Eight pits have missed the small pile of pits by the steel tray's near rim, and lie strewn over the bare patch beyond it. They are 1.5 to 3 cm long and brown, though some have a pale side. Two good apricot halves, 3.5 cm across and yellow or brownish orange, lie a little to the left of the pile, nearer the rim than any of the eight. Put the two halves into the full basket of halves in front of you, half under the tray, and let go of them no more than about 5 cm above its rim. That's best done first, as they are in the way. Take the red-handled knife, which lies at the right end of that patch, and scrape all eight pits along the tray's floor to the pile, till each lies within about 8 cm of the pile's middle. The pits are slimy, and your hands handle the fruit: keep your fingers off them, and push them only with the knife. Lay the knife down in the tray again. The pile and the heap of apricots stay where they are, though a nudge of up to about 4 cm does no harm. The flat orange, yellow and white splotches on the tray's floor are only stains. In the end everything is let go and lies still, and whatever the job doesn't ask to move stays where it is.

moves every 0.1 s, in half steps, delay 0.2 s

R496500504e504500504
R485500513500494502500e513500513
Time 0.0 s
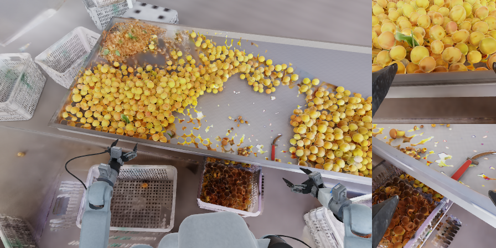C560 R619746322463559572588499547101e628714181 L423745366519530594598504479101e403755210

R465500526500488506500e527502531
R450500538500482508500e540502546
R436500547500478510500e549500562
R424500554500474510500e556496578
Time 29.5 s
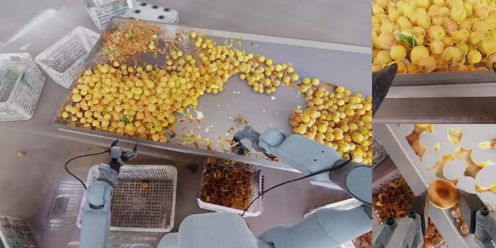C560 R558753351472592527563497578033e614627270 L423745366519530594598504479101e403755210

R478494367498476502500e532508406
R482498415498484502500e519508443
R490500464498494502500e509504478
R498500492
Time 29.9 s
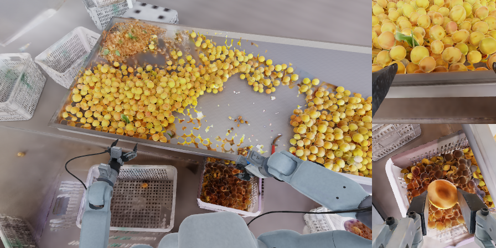C560 R555751320467592518547499589033e621626248 L423745366519530594598504479101e403755210

hold
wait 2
R500506502e502502508
R502520508500498498500e503506526
R505540516500496496500e508514550
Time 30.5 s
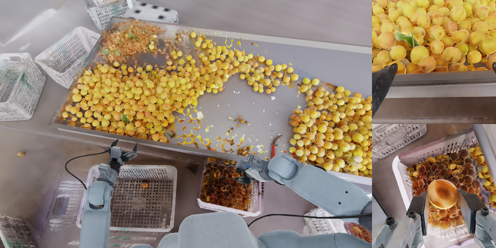C560 R555751319466592518546500589033e622627248 L423745366519530594598504479101e403755210

R505558524500492496500e513524571
R507578526500492498500e516536585
R509594524500492500500e518548593
R509604516498492500500e520560595
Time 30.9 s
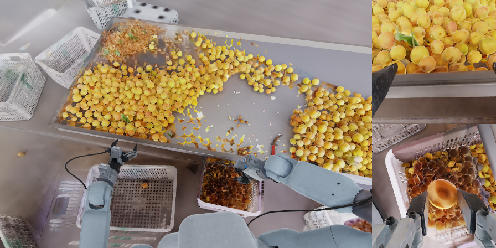C560 R556763323468593516541498591033e624632259 L423745366519530594598504479101e403755210

R508612510498494500500e520572591
R510616504498494500500e520580583
R512616493e521584571
R511610487498498502500e519582557
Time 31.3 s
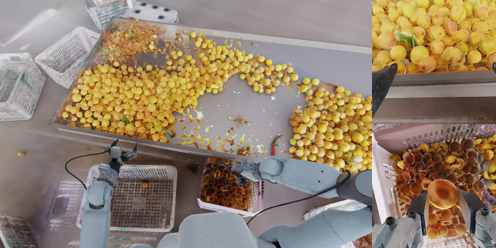C560 R558785325467593514535499593033e628644276 L423745366519530594598504479101e403755210

R511598479e518576543
R513582479e515564529
R509560482e511550520
R506536490e506530510
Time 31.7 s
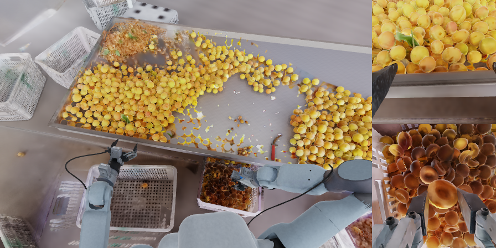C560 R560803321466593513534500594033e632657286 L423745366519530594598504479101e403755210

R502514498e502512504
R500502506
R500500506
R500500506
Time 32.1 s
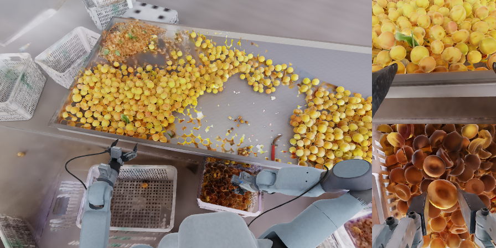C560 R561809319466593512535500594033e633663288 L423745366519530594598504479101e403755210

R500500506
R500500506
hold
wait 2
R500500500500500502523
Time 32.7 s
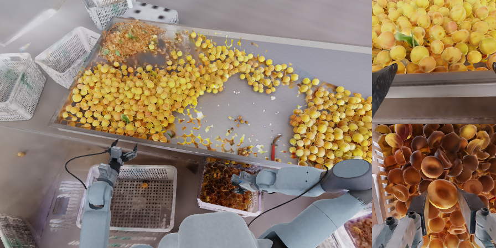C560 R561809319466593513535500594033e633663288 L423745366519530594598504479101e403755210

R500500500500498502523
R502502498500500500517
R502500500500500500505
hold
